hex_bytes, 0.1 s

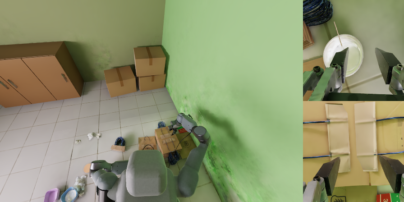R 263 1284 638, -23 97 -8, -27 2 96, 58. L 101 1401 272, 58 81 2, -14 13 -98, 39. Camera 1545, 2 75 66, 100 -3 0

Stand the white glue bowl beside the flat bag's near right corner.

done
